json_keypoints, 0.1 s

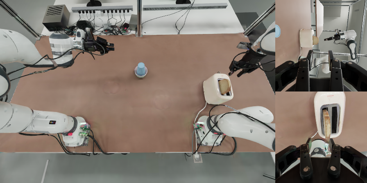R 287 -596 322, -26 1 -96, -17 -98 3, 45. L 477 192 369, 1 -99 -12, 1 -12 99, 29. Camera -52 19 932, 35 1 -94, 0 -100 -1
{"right": {"points": [318.4, -597.9, 438.0, 292.5, -564.4, 321.2, 281.4, -627.9, 323.3]}, "left": {"points": [475.8, 310.6, 383.7, 476.7, 188.5, 393.3, 476.4, 194.6, 344.3]}}

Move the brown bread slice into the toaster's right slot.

{"right": {"points": [301.0, -609.9, 415.6, 274.7, -575.2, 299.2, 268.1, -639.2, 299.5]}, "left": {"points": [475.8, 310.6, 383.7, 476.6, 188.4, 393.6, 476.3, 194.6, 344.2]}}
